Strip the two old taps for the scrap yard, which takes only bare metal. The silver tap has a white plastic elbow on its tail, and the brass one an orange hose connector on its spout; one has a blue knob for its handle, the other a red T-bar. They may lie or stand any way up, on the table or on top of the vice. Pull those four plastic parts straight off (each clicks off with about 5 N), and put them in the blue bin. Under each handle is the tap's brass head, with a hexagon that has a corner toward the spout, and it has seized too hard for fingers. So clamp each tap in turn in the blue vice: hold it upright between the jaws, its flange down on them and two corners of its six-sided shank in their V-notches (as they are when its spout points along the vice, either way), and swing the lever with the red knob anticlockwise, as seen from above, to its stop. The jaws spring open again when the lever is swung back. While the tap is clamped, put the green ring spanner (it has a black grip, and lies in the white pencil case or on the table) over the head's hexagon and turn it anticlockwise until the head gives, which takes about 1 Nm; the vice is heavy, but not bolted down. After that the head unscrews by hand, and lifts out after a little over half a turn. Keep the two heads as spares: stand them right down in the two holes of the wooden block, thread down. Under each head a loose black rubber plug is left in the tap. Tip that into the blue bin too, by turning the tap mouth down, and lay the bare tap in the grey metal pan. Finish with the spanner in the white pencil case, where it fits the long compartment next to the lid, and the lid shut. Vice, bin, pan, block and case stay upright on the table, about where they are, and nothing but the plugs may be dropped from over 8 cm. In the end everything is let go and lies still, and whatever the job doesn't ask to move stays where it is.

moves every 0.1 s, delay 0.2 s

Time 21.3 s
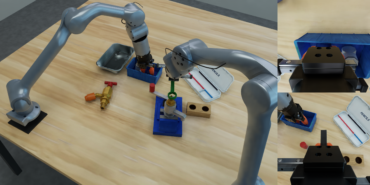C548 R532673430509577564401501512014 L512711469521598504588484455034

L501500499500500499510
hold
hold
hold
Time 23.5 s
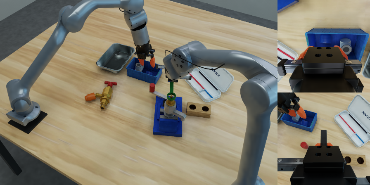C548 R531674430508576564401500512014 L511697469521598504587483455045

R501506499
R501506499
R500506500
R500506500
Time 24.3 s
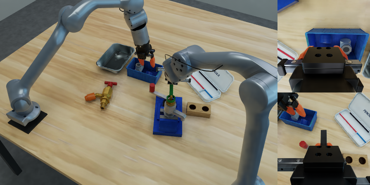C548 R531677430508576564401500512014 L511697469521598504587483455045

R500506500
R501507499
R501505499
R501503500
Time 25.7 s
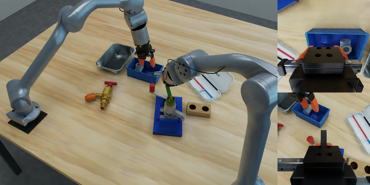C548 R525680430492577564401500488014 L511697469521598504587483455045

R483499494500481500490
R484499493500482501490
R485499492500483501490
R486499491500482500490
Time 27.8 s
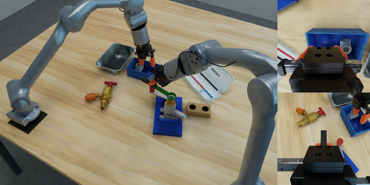C548 R509674421454577544431500428014 L511697469521598504587483455045

R545499537501508500490
R549507540501508500490
R551515539501509499490
R550520539501509499490
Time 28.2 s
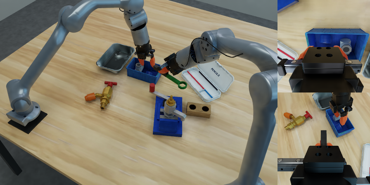C548 R523670433458576549425501434014 L511697469521598504587483455045

R548525537500508500490
R547528536500508500490
R545532534500508499490
R543535533501508499490
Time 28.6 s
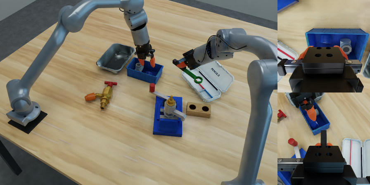C548 R543678450464575555418503443014 L511697469521598504587483455045

R541538531501507499490
R540541528500506499490
R532538523499505500490
R525536518499505500490
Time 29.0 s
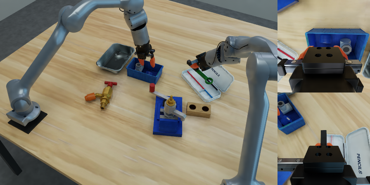C548 R560692464471575560413505452014 L511697469521598504587483455045

R513530510
R505527502
R501522499
R501518498
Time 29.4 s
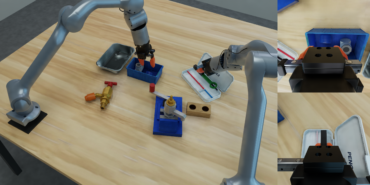C548 R568706470474575561410505456014 L511697469521598504587483455045

R501513499
R501510499
R500505499500500500514
R500502499500500500508
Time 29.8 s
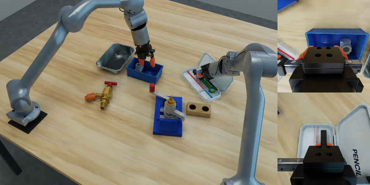C548 R568712470474575561410505456014 L511697469521598504587483455045

hold
hold
hold
hold
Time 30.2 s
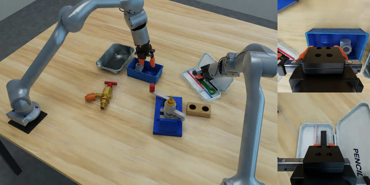C548 R568713470474575561410505456022 L512697469521598504587483455045

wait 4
R500495500
R500490500
R500477501
R499468500
R485464483494504503500
R471465465487507506500
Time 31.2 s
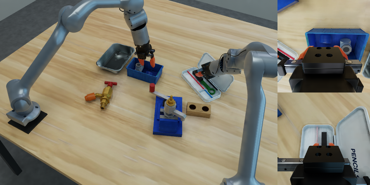C548 R568707469474576560410504456022 L512697469521598504587483455045

R461465459486508506512
R459468457485510506512
R457471454483511504507
R459472453483512502500
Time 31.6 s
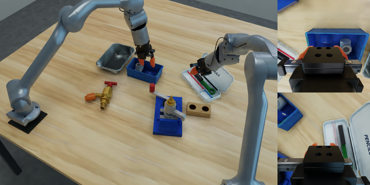C548 R557694454474584547406488469030 L512697469521598504587483455045

R460473452484512500500
R463475449483512499500
R466477447483513496500
R469479445483515493500
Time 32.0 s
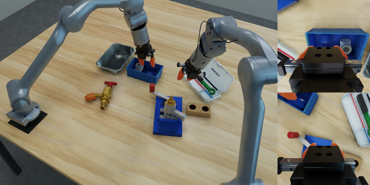C548 R542684432480594527402481494033 L512697469521598504587483455045

R474483450486514491500
R480488457488513490500
R487496472492509492500
R492501486496505494500
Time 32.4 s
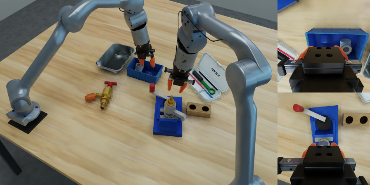C548 R531677409495600506403493522033 L512697469521598504587483455045

R497501494498502497500
R498500499
hold
hold
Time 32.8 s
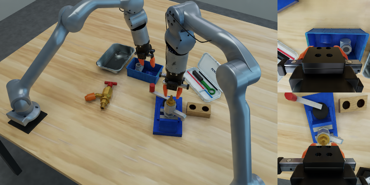C548 R529677403502600500404502528033 L512697469521598504587483455045

R500507500
R500513500
R501513499
R501511499
R500506499500500500466
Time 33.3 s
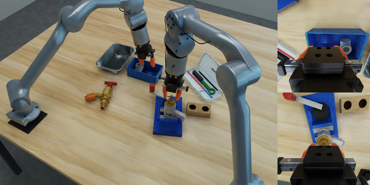C548 R529680404502600500404502528033 L512697469521598504587483455045

R500501499500500500466
R500499500500500500481
R500499500500500500481
R500500500500500500480
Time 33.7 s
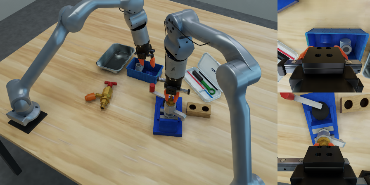C548 R529682404502600499404502528020 L512697469521598504587483455045

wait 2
R500500500500495500490
R500500500500489500490
R500499500500478500490
R500499500500468500490
R500499500500462500490
R500499500500460500490
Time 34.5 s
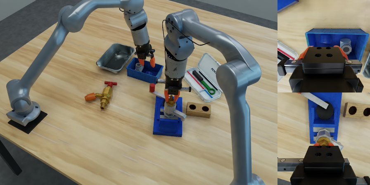C548 R529682403502600500400502502020 L512697469521598504587483455045

R500499500500459500490
R500499500500459500490
R500499500500459500490
R501499500500459500490
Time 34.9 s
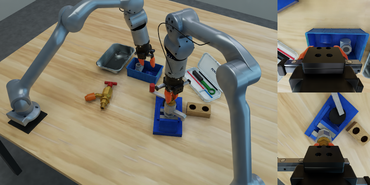C548 R529682403501600501419502442020 L512697469521598504587483455045

R501499500500459500490
R500499500500459500490
R500499500500459500490
R501499500500460500490
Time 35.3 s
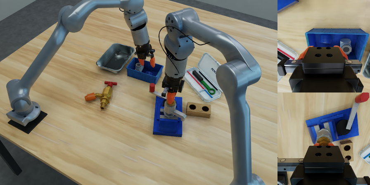C548 R529681403500600501471501404020 L512697469521598504587483455045

R501499500500460500490
R501499500500459500490
R500499500500460500490
R500499500500462500490
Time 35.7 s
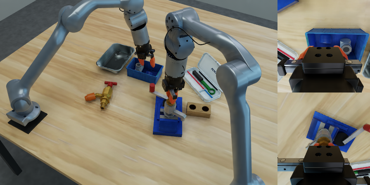C548 R529681403499600501535502406020 L512697469521598504587483455045

R500499501500469500490
R500499501500476500490
R500500500500484500490
R501500500500491500490
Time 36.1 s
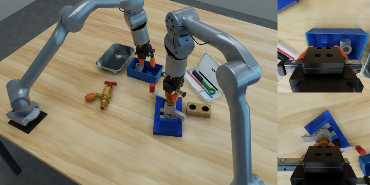C548 R529681403499600501578502437020 L512697469521598504587483455045

R501500500500495500490
hold
hold
hold
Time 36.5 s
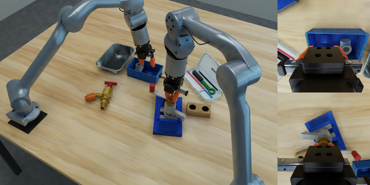C548 R529681403498600500585502448020 L512697469521598504587483455045

R500497501
R500495500
R500493500
R500491501
R500492501
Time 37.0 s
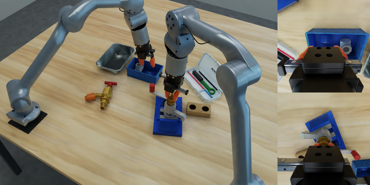C548 R529679403498600500585501448020 L512697469521598504587483455045

R500493501
R500496501
hold
hold
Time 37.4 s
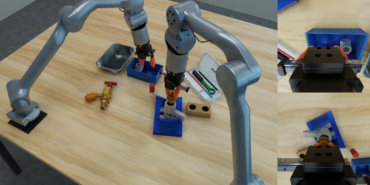C548 R529676403498600500585502448020 L512697469521598504587483455045

hold
R506496497500506500490
R512492494500511500490
R522493495500519500490
R528496497500526500490
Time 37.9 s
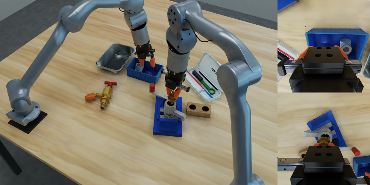C548 R531675402499600500582502443020 L512697469521598504587483455045

R529504504500528500490
R528512510500528500490
R528523515500528500490
R527530519500528500490
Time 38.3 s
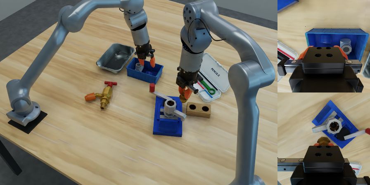C548 R541675403499600501555502416020 L512697469521598504587483455045

R524538523499527500490
R522544527499526500490
R516541524498520500490
R511534520498514500490
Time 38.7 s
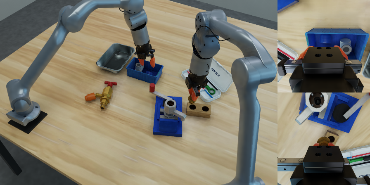C548 R551688413499600503516503401020 L512697469521598504587483455045

R505522512500507500490
R501513503
R500506499
R500502499
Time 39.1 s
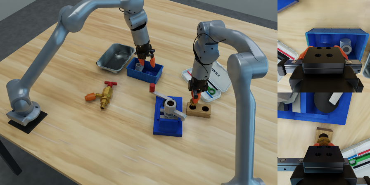C548 R555700420500600502499502400020 L512697469521598504587483455045

hold
hold
R500502500
R500504500
R499505500
